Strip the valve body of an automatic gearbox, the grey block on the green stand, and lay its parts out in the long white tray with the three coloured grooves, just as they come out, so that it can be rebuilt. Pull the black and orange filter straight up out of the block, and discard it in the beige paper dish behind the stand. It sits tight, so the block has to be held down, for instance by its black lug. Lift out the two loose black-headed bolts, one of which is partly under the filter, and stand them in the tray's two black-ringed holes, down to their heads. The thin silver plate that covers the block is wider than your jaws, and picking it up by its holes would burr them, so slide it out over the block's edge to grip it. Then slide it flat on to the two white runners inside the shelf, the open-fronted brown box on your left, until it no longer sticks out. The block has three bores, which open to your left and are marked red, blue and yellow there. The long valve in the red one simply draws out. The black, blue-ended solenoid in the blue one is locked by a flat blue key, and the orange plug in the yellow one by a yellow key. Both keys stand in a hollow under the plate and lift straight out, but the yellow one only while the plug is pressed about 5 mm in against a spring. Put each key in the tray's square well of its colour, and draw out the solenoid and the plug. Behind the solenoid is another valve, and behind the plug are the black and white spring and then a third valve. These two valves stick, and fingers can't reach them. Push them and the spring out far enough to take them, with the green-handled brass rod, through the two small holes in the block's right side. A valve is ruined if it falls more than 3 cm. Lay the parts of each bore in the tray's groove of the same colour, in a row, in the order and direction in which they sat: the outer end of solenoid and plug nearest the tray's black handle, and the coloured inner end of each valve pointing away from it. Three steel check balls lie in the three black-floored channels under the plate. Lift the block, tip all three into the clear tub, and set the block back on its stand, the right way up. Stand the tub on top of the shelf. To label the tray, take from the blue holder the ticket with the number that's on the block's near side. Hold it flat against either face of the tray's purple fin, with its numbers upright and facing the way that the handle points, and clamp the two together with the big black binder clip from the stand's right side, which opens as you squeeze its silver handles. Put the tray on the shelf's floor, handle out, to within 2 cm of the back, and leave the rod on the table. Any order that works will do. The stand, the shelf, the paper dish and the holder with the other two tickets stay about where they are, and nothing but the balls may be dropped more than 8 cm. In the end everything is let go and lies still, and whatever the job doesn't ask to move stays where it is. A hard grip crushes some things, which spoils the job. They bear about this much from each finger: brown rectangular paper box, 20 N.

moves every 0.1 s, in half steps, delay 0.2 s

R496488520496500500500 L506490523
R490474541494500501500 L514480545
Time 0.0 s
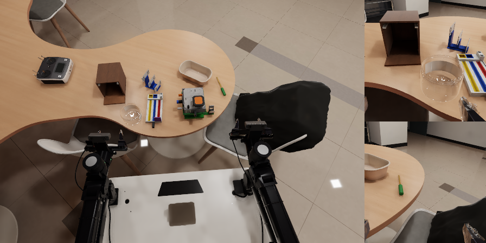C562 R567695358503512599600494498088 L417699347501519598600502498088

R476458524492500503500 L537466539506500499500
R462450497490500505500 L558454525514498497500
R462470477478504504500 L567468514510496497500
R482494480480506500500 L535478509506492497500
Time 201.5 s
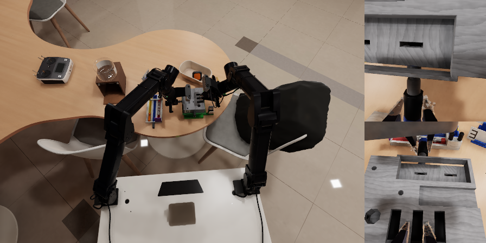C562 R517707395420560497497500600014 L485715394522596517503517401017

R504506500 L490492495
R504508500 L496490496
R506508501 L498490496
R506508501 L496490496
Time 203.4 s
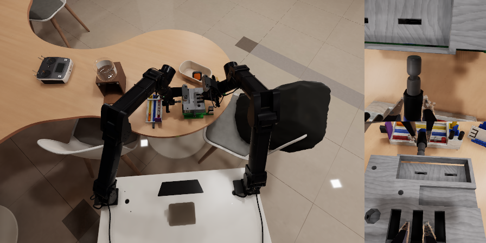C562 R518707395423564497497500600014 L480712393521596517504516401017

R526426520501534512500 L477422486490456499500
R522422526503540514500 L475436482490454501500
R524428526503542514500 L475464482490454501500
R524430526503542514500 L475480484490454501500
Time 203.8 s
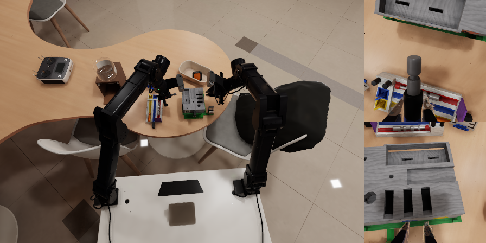C562 R526701399426566513518500598014 L476697392519597518527512405017

R524438526503540514500 L477494488490452501500
R524444526503540514500 L477498490492452501500
R524460526503540512505 L477498490494452501500
R524468524503540512505 L475500488494452499500
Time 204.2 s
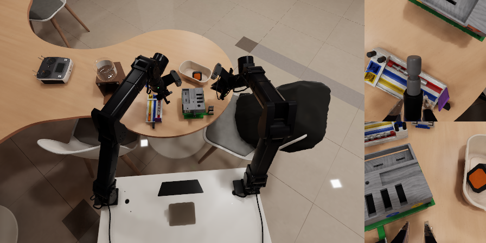C562 R533695404433565536547499588015 L472695388513598516555506417017

R524482526505538512500 L475502488492452499500
R526490526507538513500 L477500490492454499500
R526504528507538513500 L475502492492452501500
R526512530507538513500 L475502490492452501500
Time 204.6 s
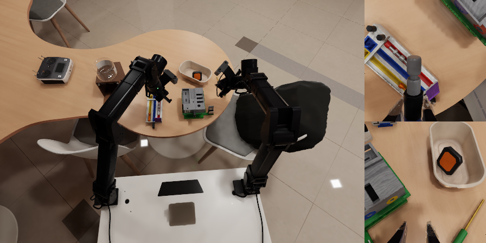C562 R539698409446565553570499572018 L468695386510599514575502434017

R524524530507536511500 L475506488492454501500
R522532530509534511500 L475508488494456501500
R510518523507522511500 L482506494496468504500
R508520521507522511506 L482520496496468502500
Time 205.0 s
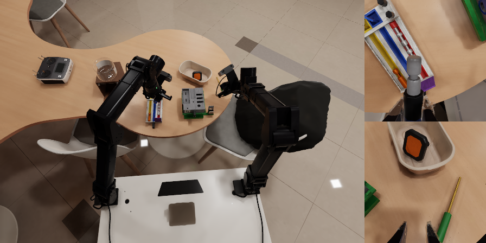C562 R546707413461564566585498553018 L465696383507599511589499454017

R510526525509524509506 L480536494496464502500
R508524521507518509500 L482532496496470502500
R506516521507516509500 L486540501498470502500
R502510522507514511500 L484556499498468502500
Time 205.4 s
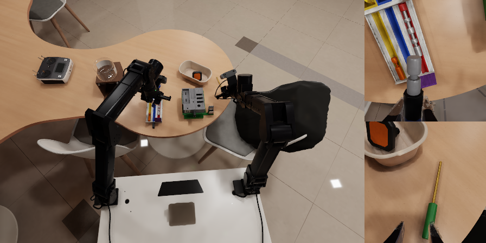C562 R551717416474564573594498535024 L462701381504600508596498472017

R500508518505512508500 L484554499498470502500
R495500514505506508500 L488546503500476502500
R491492511507502509500 L492538505502480500500
R489490509507498509500 L492538503502482502500
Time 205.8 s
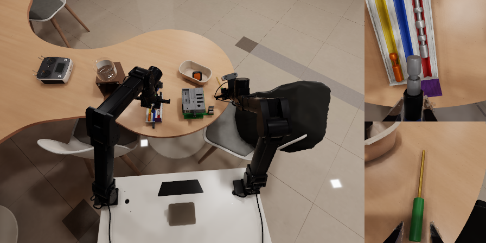C562 R554722418482563576597497525024 L460711380503600505599498487017

R489490509505498508500 L492532503502486502500
R487488509505496508500 L492524505502488502500
R485486509505494508500 L492514505502492502500
R485482507505494508500 L492512505502492502500
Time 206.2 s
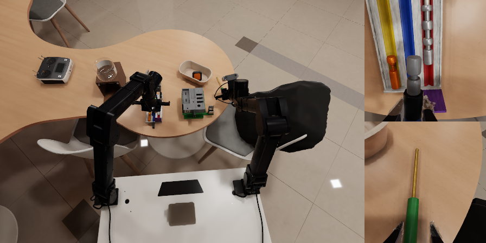C562 R555723418485562577598497522024 L460716379503600505600498494017

R483482507503492508500 L494514503500494502500
R483482507503492506500 L494516501500492502500
R484482505503492506500 L494518501500492502500
R488484503503494506500 L494520501500492504500
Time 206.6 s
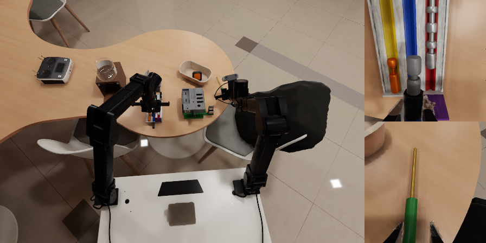C562 R554723419484562577598498522024 L459718380503600505600498497017

R492486503504496504500 L494514503500494502500
R496488504 L494510501
R498492504 L494510501
R500494502 L496508502
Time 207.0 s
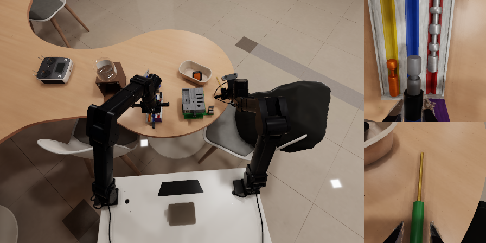C562 R553722419481561577597500524024 L459719379503600505600497500017

L498506502
L496506502
L496506502
L496504502
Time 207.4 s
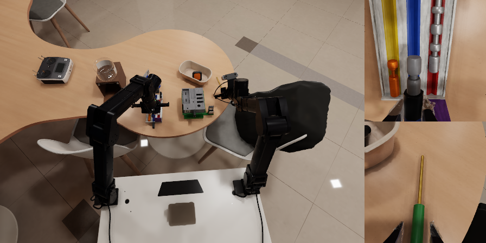C562 R553721419480560577597500524024 L458720379502600505600498500017

hold
hold
hold
hold
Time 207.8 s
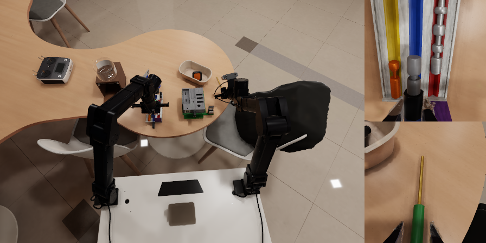C562 R553721419480560577597500524024 L458720380501600505600498501017

L500512500
L498524500
L498526500
L498520502
L500516502
L500518500
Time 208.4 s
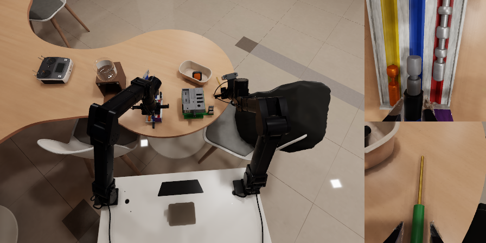C562 R553721419480560577597500524024 L458724380502600505600498501017

L500516498
L500514498
L500516500
L500512500
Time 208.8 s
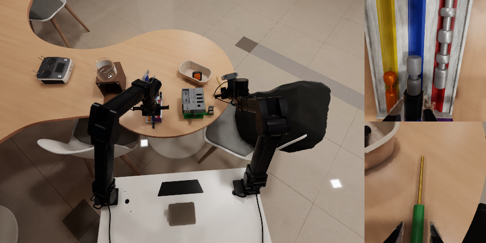C562 R553721419480560577597500524024 L458727380502600505600498501017

L500506498
hold
hold
hold
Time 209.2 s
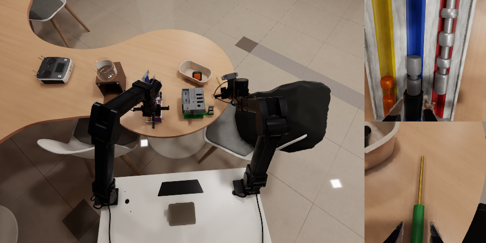C562 R553721419480560577597500524024 L458728380502600505600498501017

L500500498500500500514
L500500500500500500506
hold
hold
hold
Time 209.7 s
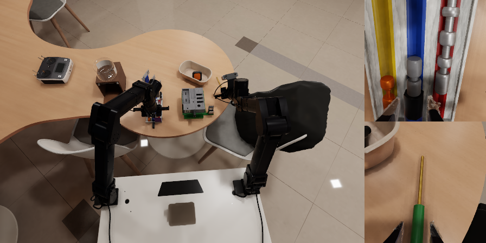C562 R553721419480560577597500524024 L458728380501600505600498501024

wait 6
R498516506
R497528512
R497532512
R497528510
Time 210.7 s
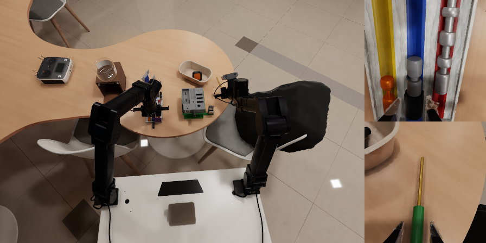C562 R553723420480560578597500524024 L458728380501600505600498501024

R497520508
R498520506
R498520506
R498520504
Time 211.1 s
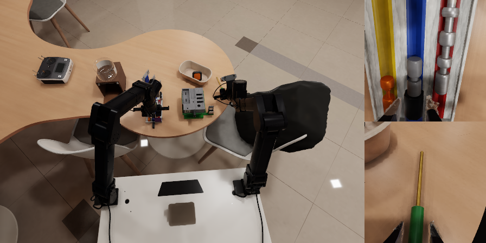C562 R552727421480560578597500524024 L458728380501600505600498501024

R498520504
R498518504
R500514502
R500508502
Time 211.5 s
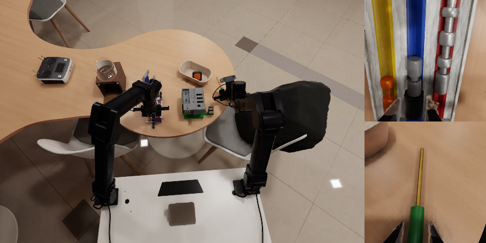C562 R552730422480560578597500525024 L458728380501600505600498501024

R500506500
R500506500
R500506500498500500476
R500508500498500500476
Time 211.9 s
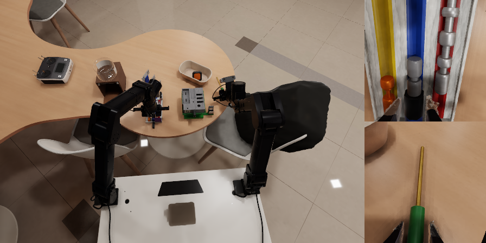C562 R552730422480560578597500525024 L458728380501600505600498501024

R500506500498500500487
R500506498498500500487
R500506498498500500487
R500504498
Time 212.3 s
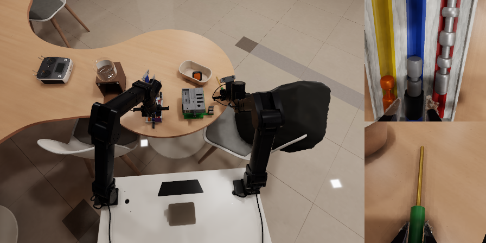C562 R552730422480560578597500525014 L458728380501600505600499501024

R500504498
R500504496
R500504496
R500504498
R500504498
R500504498
R500504498
R500504498
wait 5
R500478498 L500482498
R500452498 L498464498
R500426498 L506446501502510498500
R499404506 L512436503504518496500
R499384510510496501490 L520436506506530495500
R499380506510492501490 L528436506509538493500
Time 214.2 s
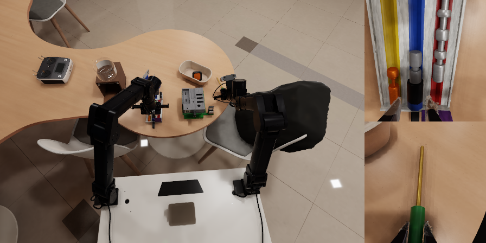C562 R552721420480564575597501524014 L458719381503600507600498495024

R498414496510480501490 L534436507509544491500
R499446490510470501490 L534434507509544491500
R499472484508462501490 L532436507509544491500
R497474484510460501490 L532440507509544491500
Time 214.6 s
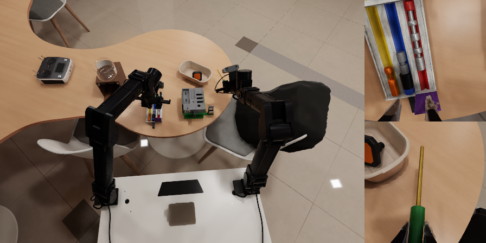C562 R552711418471563572593503536014 L464707384510599512595494471024

R495470486512458501490 L534448507509546491500
R495470486514458501490 L534456507507546491500
R495470488514458501490 L536470507507546493500
R495474486512458501490 L534478507507544493500
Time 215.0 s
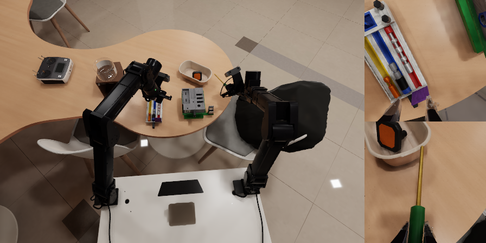C562 R552710414454562563582504557014 L469696386519597515584492446024

R495476484512458503490 L536486507507544491500
R496478482510458503490 L536492507507544491500
R496480482510458503490 L535502509507546491500
R494482479512458503490 L535508509509546489500
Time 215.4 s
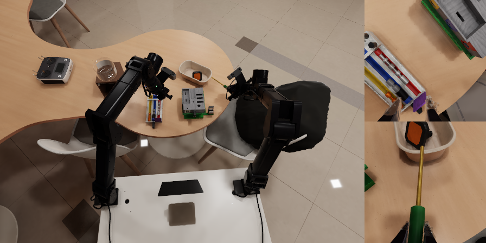C562 R553709410439561551567505574014 L474694388527595513567491426024

R494486477512458503490 L537518509509546489500
R496486480510458503490 L539524511511546489500
R498488478510458503490 L539532513511546489500
R496492476510458505490 L539534513511546487500
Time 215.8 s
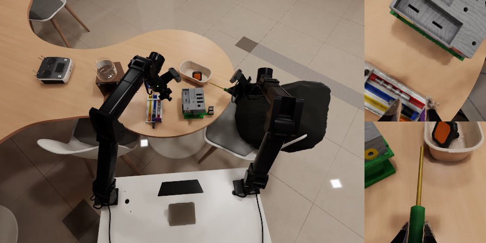C562 R553710406429560538550505586014 L479696390534594510547492412024

R496496476510460505490 L539536511509544487500
R496494478510462505490 L535536511509540489500
R495490486510474505490 L527522508507530491500
R497492486509474507490 L523514508507526491500
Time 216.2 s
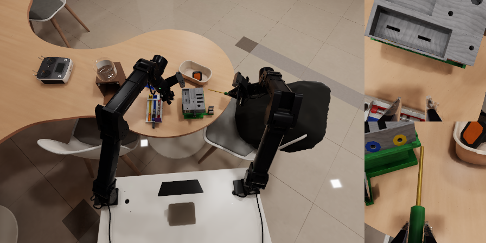C562 R553712402422560520529505596014 L484704392541591505523495403024

R497492488509474507490 L524512506505524490500
R497494486507476507490 L522514504505520492500
R497492488507478507490 L516512501502516494500
R499494492509480507490 L516506501502514494500
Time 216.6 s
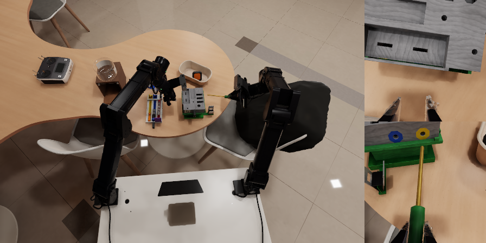C562 R553714399419558508514505599014 L487707393544590503510498401024

R501496490508480505490 L516506499501512492500
R501494494508486505490 L512504497501508494500
R499492494506488502490 L510502497501506494500
R500494496506486502490 L510500499498504496500
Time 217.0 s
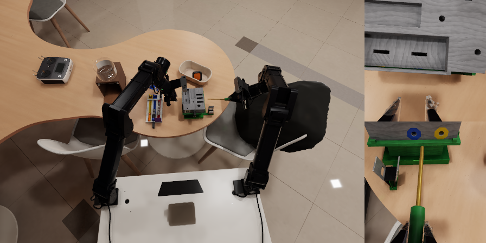C562 R553715396417556500502503600014 L488708394545589502505500400024

R500494498506490502490 L510498499
R500494498504496502490 L508500495
R500490502 L506500495
R500490504 L506498497
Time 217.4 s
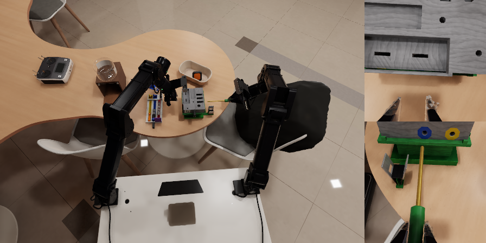C562 R554715396417556495496503600014 L488708394545589501504499400024

R500490504 L506496501
R500490504 L504498500
R500490504
R500490504
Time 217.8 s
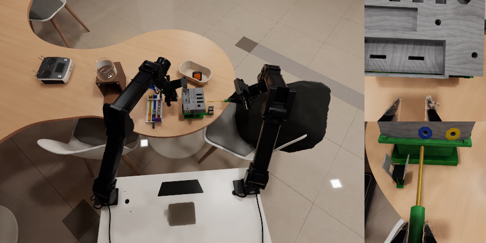C562 R554715395417556495496503600014 L489708394547588501503499400024

R500492502
R498492502
R498494502
hold
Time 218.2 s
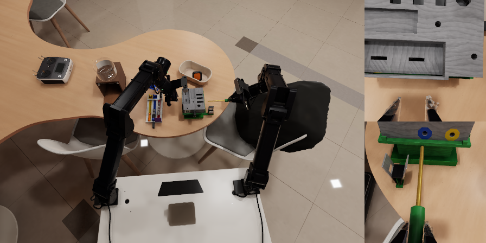C562 R554715396417556496496502600014 L489708394547588501503499400024

hold
hold
R492500499
R486500499
R486500501
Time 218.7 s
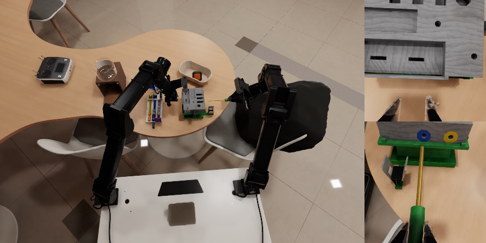C562 R554714396417555496496501600014 L489708394547588500503499400024

R484502503
R484502503
R486502501
R490500501
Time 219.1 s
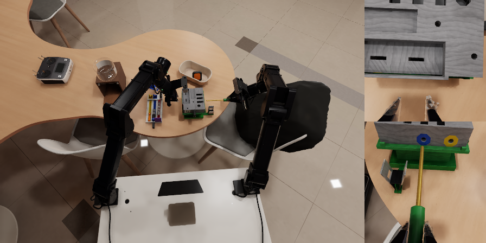C562 R551714396417555497497501600014 L489708394547588500503499400024

R496500502
hold
hold
hold
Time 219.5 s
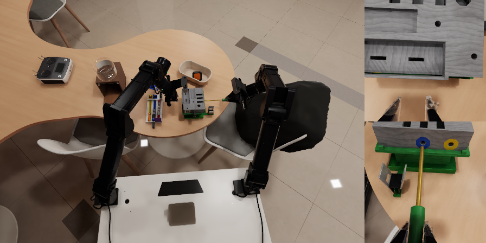C562 R550714396417555497497501600014 L489708394547588500503499400024

hold
R496502500
R494500499
R492500499
R492500501
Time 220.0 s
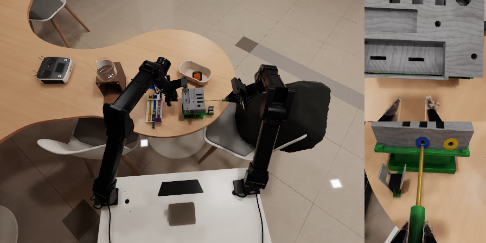C562 R549714396417555497497501600014 L489708394547588500503499400024

R492500501
R492500501
R492500499
R492500499
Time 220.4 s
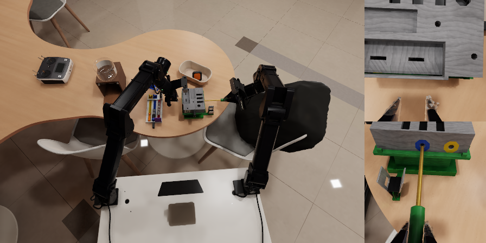C562 R548714396417555497497501600014 L489708394547588500503499400024

R496500500
hold
hold
hold
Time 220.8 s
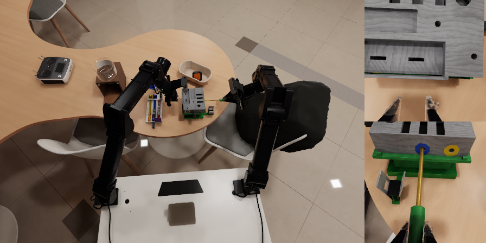C562 R547714396417555497497501600014 L489708394547588500503499400024

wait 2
R490500501
R480500500
R472500500
R470502499
R470502499
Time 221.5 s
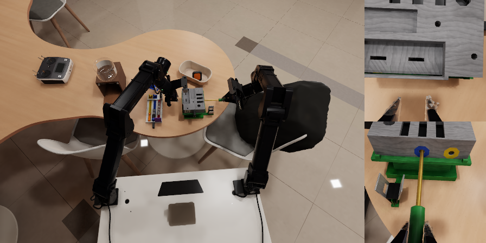C562 R544714396417555497497501600014 L489708394547588500503499400024

R470500501502500502490
R472500500
R472500500
R472502502
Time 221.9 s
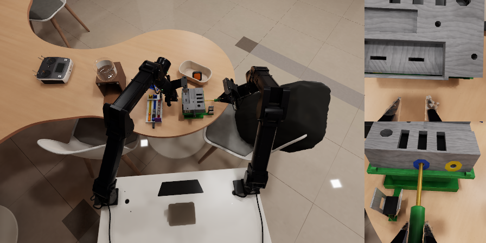C562 R538714395416555497497501600014 L489708394547588500503499400024

R472502502
R482500500
R486500501
R486502501
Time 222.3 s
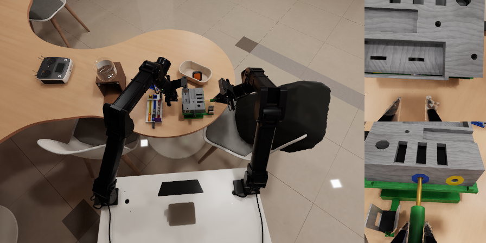C562 R534714395416555497497500600014 L489708394547588500503499400024

R482502500
R486500501
R488500501
R486502501
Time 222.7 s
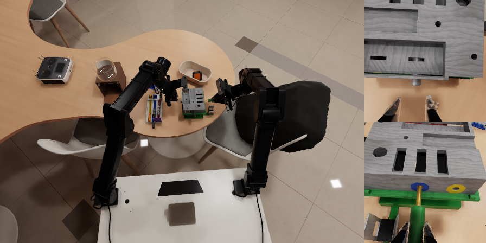C562 R531714395416555497497501600014 L489708394547588500503499400024

R486502501
R492502501
hold
hold
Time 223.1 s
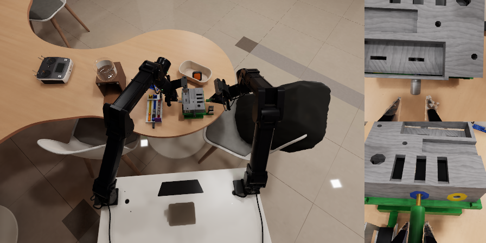C562 R529714395416554497497501600014 L489708394547588500503499400024

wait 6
L504510500
L510518501
L510516501
L510516503
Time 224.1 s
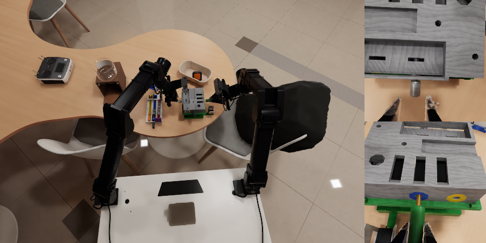C562 R529714395416555497497501600014 L490710394547588500502499400024

L508516503
L508516503
L504512500
L504512502
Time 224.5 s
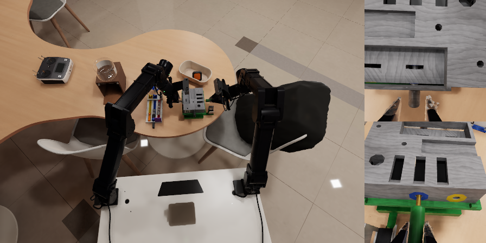C562 R529714395416555497497501600014 L492712394547588500502499400024

L504514502
L504510502
L502508502
L500504502
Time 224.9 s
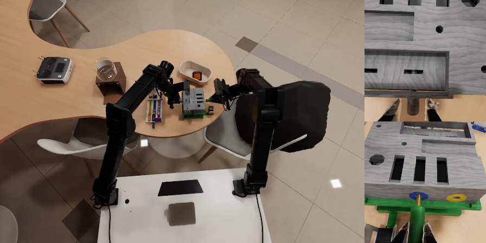C562 R529714395416555497497501600014 L492714393547588500502499400024

hold
hold
L500502502502498500495
L500502502502498500495
L498496502502500500494
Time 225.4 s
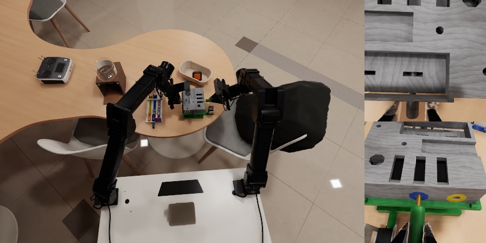C562 R529714395416555497497501600014 L493715393547588500502499400022

L498492504502500500494
L498492502502500500494
L498496500500500500494
L498500500500500500495
